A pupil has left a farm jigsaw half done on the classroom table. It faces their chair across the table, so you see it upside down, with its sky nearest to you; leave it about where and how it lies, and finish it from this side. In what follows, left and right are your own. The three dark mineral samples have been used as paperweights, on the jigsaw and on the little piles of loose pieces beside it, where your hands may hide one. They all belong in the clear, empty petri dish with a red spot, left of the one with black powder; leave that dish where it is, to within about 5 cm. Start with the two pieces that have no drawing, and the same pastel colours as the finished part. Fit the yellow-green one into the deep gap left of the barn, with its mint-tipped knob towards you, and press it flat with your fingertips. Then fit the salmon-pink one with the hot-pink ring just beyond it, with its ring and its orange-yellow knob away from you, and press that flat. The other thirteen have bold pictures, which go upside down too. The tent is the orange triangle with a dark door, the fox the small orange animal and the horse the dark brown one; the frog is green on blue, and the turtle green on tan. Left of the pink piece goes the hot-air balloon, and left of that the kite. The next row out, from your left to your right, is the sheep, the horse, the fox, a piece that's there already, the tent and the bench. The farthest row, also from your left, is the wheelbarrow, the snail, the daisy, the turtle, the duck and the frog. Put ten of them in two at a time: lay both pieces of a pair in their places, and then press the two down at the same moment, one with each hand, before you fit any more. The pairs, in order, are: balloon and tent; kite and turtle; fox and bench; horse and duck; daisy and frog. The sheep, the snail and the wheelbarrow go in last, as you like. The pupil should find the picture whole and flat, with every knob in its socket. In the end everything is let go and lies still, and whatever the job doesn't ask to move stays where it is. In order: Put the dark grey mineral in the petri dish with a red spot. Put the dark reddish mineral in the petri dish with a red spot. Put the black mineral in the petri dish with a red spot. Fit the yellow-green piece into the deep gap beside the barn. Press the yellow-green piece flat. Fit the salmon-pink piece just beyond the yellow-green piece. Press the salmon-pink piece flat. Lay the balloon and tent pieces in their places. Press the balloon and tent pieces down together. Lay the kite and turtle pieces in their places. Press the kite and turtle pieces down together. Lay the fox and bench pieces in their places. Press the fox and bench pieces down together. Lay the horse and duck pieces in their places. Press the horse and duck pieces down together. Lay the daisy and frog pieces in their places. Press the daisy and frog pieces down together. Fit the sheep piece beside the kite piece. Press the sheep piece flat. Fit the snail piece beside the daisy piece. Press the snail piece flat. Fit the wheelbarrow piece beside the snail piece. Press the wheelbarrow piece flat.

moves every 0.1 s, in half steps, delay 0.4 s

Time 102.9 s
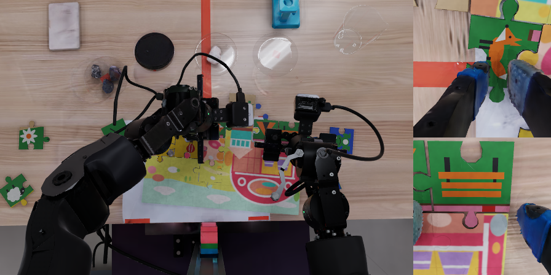C583 R542712271502597525600500491061e547648207 L503713280524597501500501400012e456637244

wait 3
R500494503500500500493 L503498502
R499490504500500500493 L503496502
R499492512503500500480 L506496502500500497500
R500494520506500499483 L509496502
R500498523504500498474 L510494503501500496500
R498500522504500498482e510500516 L510492503
R496500518504500498480e512498514 L510492503
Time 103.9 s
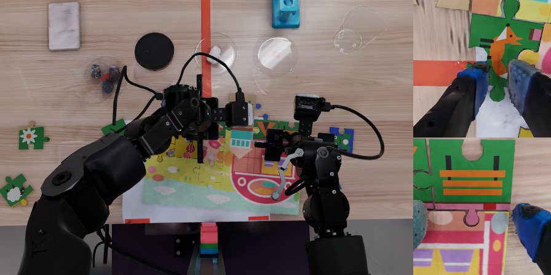C583 R542712272502597524600501491051e547648207 L503713280524597501501501400012e456637244

R502500514504500498488 L509494505501500496500
R500500513503500500491 L510494503
R498500509 L508494503
R498506496497500500500 L498502499499500502500
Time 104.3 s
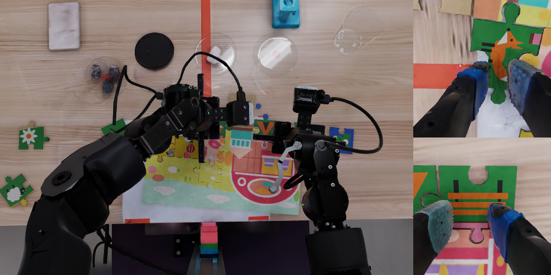C583 R542711276502596527600500491019e547648209 L503713280526597502501501400012e456636244

R497514485494500501500 L489508494499500504500
R497520475490500500500 L482514491498502509500
R499522469487500500500 L473520489497502510500
R500516477492500501500e511498499 L482514491497500508500
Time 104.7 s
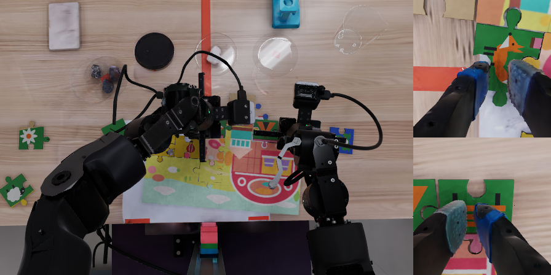C583 R542711278503596528600499491005e548648211 L504712280527596502501502400012e456636244

R498512480492500501500e511498499 L489510491
R495512481492500501500 L489510491
R498512480493500499500 L489510491
R498512480494500501500 L489510491
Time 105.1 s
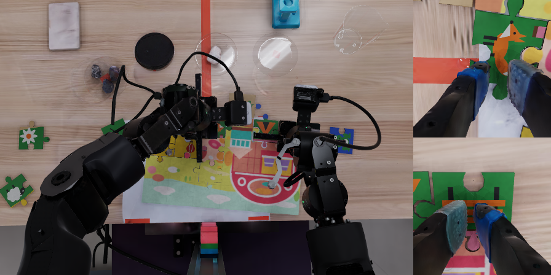C583 R542713276504597526600499490005e548648211 L502713280524597502501501400012e456636244

R498512480494500501500 L489508491
R498512480494500501500 L491508493
R498512480494500501500 L491508493
R498496496500500500500 L506494499500502500500
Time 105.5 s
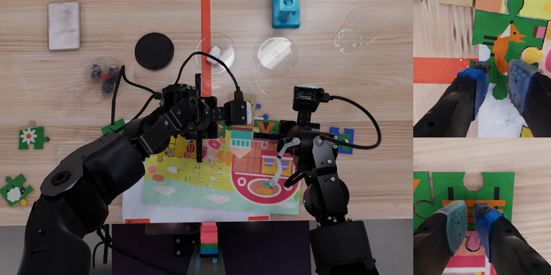C583 R542713276504597525600499490004e549648211 L502713280525597502501501400012e456636244

R499480514507500501500 L521480506502502494500
R507460501507476501505 L497460495502480491505
R518444484506454499505 L469444481502458491505
R531466461501436498512 L424466463502440497511
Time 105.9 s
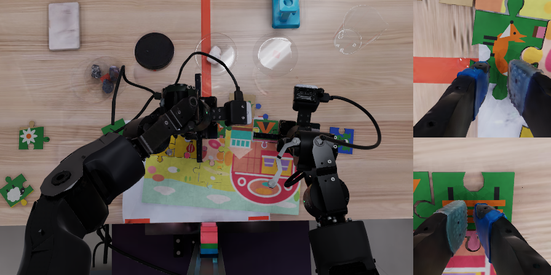C583 R542713276504597525599499490004e550648211 L502713280524597502502501400012e455637244

R531488451502426501510 L403490449500430500509
R537500443500422500514 L393504439496426499512
R536500444498422499510 L394504437496426499509
R535498446501422498514 L394502437496426499512
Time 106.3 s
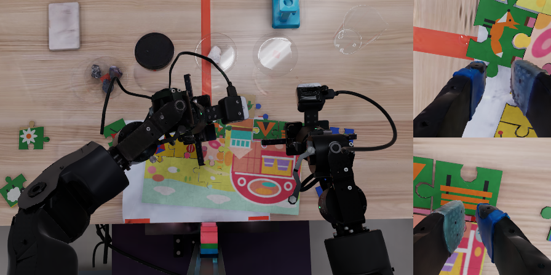C583 R544705275497596529599499513010e557646208 L499706279526596509522503402018e447638239

R534500443500422500510 L398502435496426499509
R537502440497422498514 L397502437497426500512
R539502441497424498510e569422532 L400502437496426499509
R539502441496422499513e569408552 L400502437494426501512
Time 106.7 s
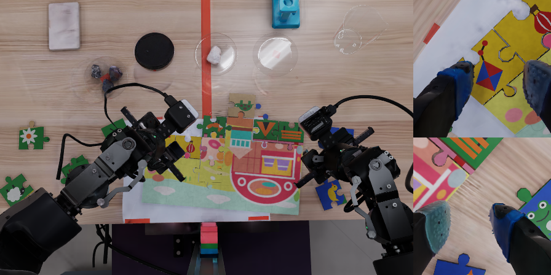C583 R552704266482595524577499564028e572637204 L478705271518596521569502428033e431638223

R546500445498420496509 L399500438496426502509
R541500451498428499512 L408502443497434500511
R534500453497434500509 L414504445497440500507e504482430
R528508468498448499509 L435510457497452500507e519500441
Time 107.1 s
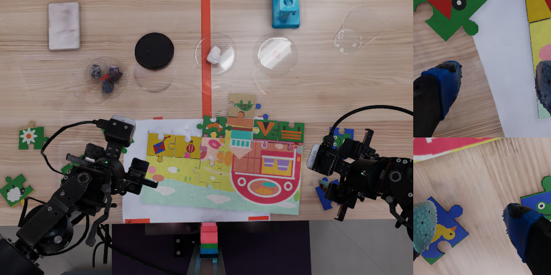C583 R557703256471595511529498596045e585625206 L457704262506596526597501476049e422633207

R519516479498462499505 L459520465497460498500
R508516493500480500500 L487524477495478496500
R499514502 L495518496500492500500
R496508502e500500513 L503508505
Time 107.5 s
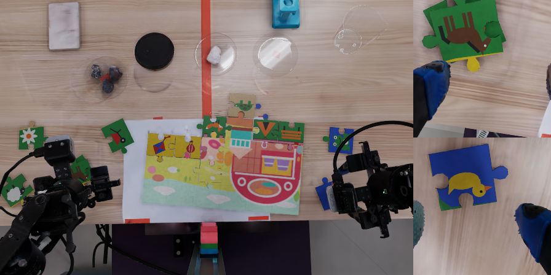C583 R565703246471595494478499598060e591614213 L437704254492596526598502522062e419628196

R498504499e501494511 L505502507e512512494
L505500507e512510494
L506500505
L504500501
